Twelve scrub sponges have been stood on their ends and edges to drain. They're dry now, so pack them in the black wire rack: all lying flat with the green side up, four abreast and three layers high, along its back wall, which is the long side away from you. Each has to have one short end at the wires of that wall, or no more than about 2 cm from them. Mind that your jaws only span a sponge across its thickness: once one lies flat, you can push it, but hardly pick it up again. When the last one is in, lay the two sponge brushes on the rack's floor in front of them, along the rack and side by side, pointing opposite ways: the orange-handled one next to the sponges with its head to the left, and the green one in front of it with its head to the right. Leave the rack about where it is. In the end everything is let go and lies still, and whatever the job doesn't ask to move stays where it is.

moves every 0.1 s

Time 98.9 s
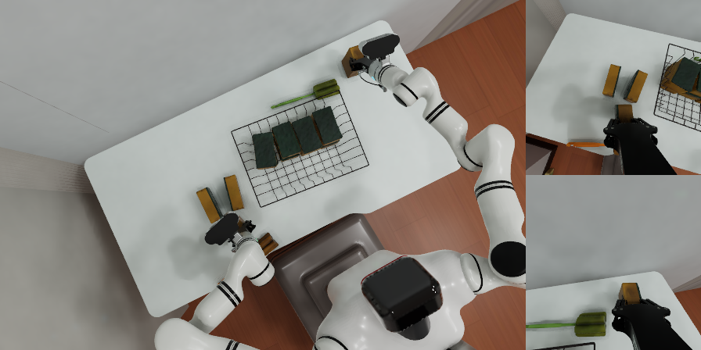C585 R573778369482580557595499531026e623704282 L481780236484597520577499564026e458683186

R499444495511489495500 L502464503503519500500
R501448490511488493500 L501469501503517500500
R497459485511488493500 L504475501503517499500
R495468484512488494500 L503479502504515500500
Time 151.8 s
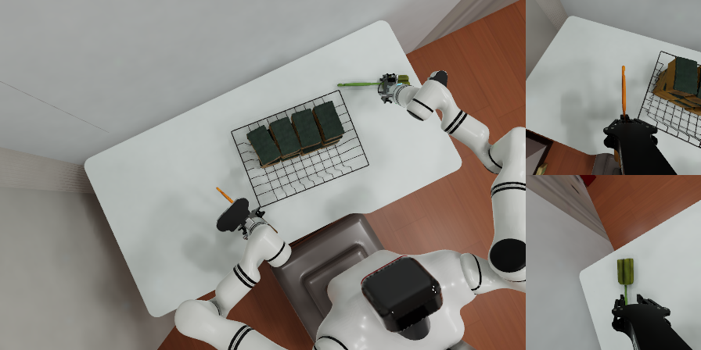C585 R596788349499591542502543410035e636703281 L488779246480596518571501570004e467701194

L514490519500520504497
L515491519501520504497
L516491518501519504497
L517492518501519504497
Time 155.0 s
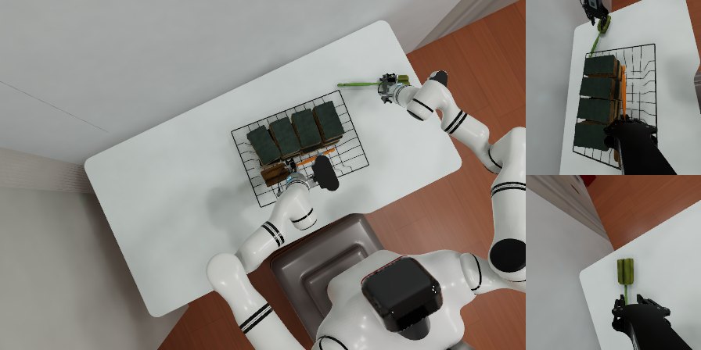C585 R596788349499591542502543410035e636703281 L523779283505592539543534416004e480687218

hold
hold
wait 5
R501510506498499500500 L500513501
R503521512496499500500 L499526502
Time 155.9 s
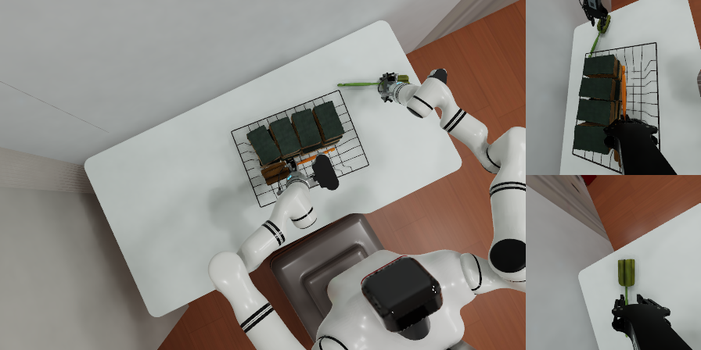C585 R597791351499591541503541409035e633704281 L523782284505592540542534416004e481689218

R500523512496501501500 L500530500
R496521509497501501500 L501526500
R494518507 L501523500
R495516506 L501521499
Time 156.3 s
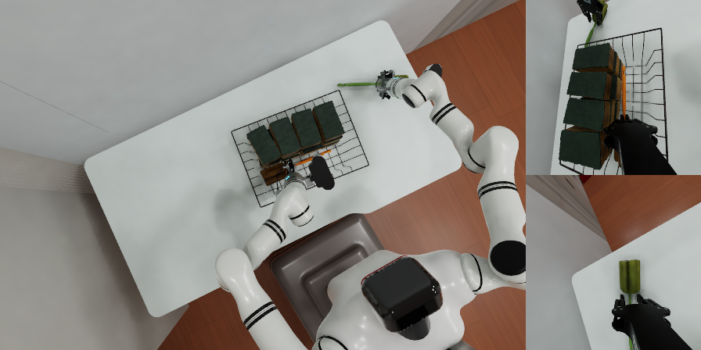C585 R597800355500593538503538407035e625706282 L523792285505592540542534416004e483696218

R495513504 L502517500
R496512503 L501514499
R496506502500500501465 L501508499500500500523
R497501500500500501465 L500503499500500500523
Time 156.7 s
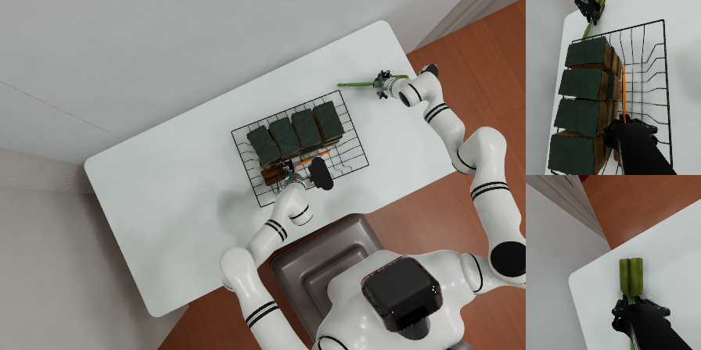C585 R597803356499593538502538407015e619707281 L523797285505592540542534416016e485698218

R498499500500500500478 L500500500500500500517
R500500500500500500493
R500500500500500500493
R499500500500500500494
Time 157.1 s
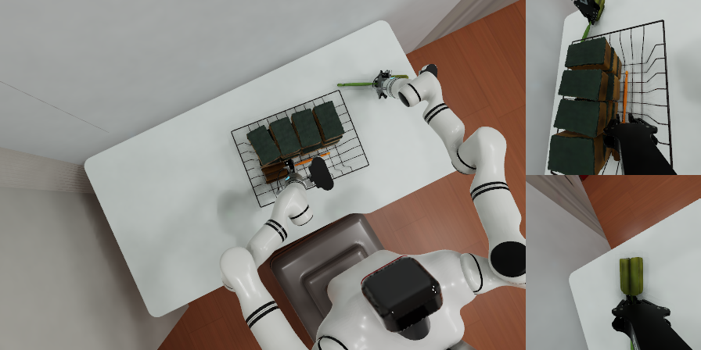C585 R596803356499593538502538407007e619707281 L523797285505592540542534416026e484698218

hold
L499487495
L498474491
R501480493 L496462493
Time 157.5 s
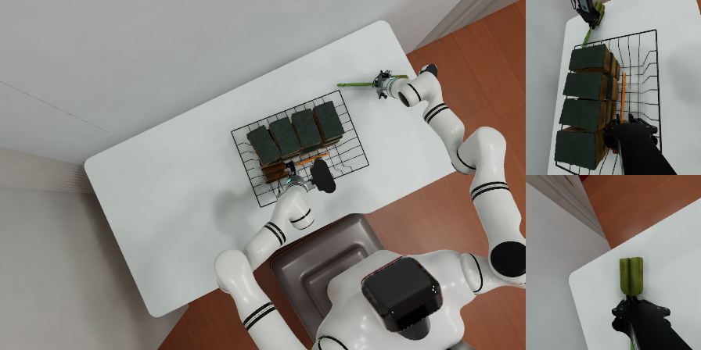C585 R595802355499593537502537407007e621706281 L524790282506592539542533416026e481694217

R502461485 L494458493
R511454480 L489453491
R515455476 L484450488
R507459469 L471456486
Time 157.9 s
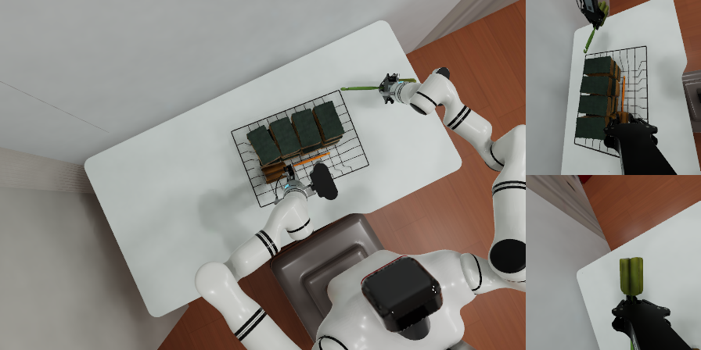C585 R595784345498593537502537407007e636701282 L521771277506592539541534415026e474683214

R500463465 L463464485
R494475466498498499494 L461477485
R490484470496497500494 L466485488
R487488470495497500494 L470489488
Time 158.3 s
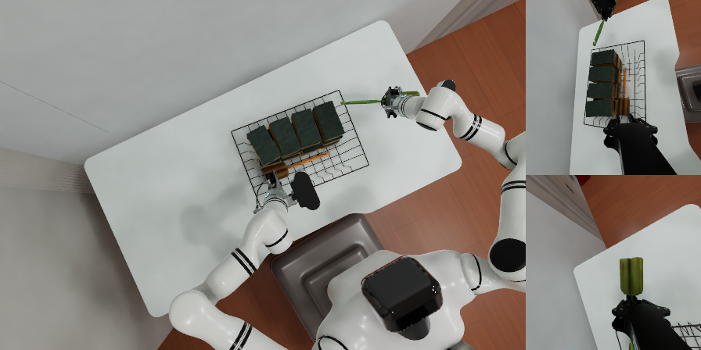C585 R592774331498594534504534406007e640697282 L507762272505592539541534415026e465674204

R482490471494495501494 L471491490
R479493472493494501494 L471494490
R478494472492494501494 L471494489
R485496483495496501494 L482496493e494490486
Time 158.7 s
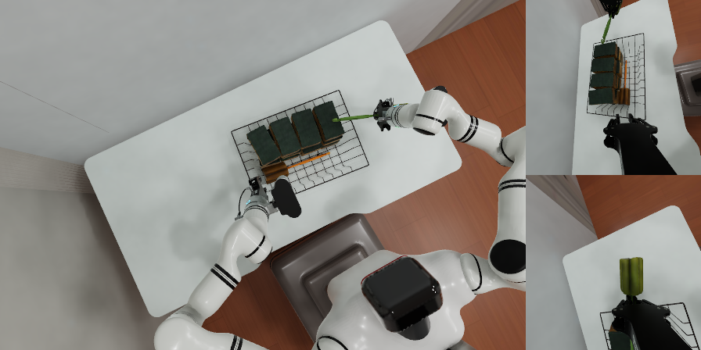C585 R584772320494597524511525404007e637696283 L497760267505592539541534416026e460670195

R484498484495496501494 L483498494
R480499477493495500494 L481497494
R473498472492494501494 L474498491
R484499483495496501494 L483498494
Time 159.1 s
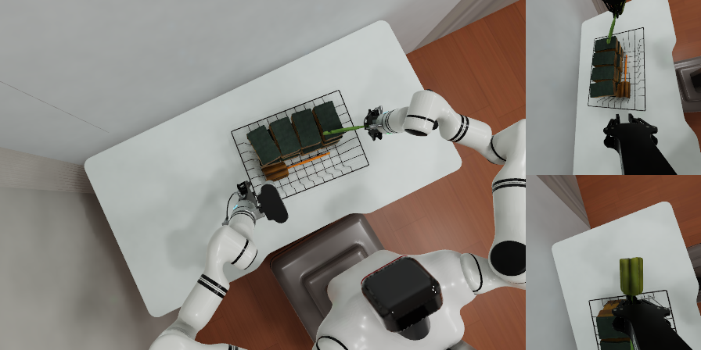C585 R576771312492599515517516403007e631696285 L489759265505592539541534416026e458668188

R484500484495496501494 L484499494
R479501479493495500494 L482499494
R471501473492494501494 L475500491
R483501483495496501494 L485499495
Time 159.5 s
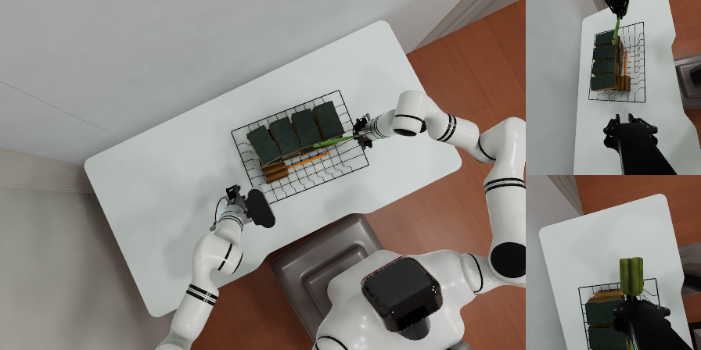C585 R568771304490599506523508403006e625696285 L482759262505592539541534416026e457666183

R484503484495496500494 L494499498
R478504479493495500494
R471504473491493501494
R483502484495496501494
